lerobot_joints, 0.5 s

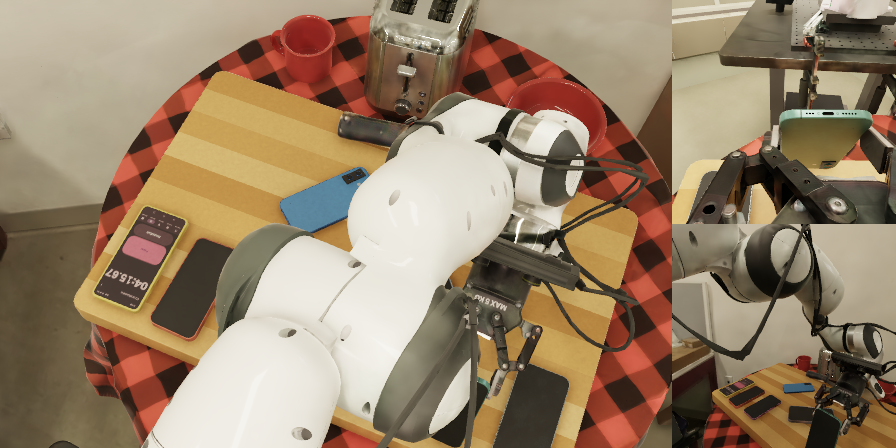R joints -6 69 -7 -60 -8 63 -14, 451 -137 169, -93 -3 -37, -4 100 2, 72. Camera 98 -146 1146, 43 21 -88, 44 -90 0
{"j1.pos": -5.6, "j2.pos": 69.0, "j3.pos": -7.1, "j4.pos": -59.6, "j5.pos": -7.9, "j6.pos": 63.1, "j7.pos": -14.2, "grip.pos": 81}

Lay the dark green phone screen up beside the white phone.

{"j1.pos": -5.4, "j2.pos": 70.6, "j3.pos": -7.6, "j4.pos": -57.7, "j5.pos": -8.7, "j6.pos": 62.2, "j7.pos": -14.0, "grip.pos": 37}
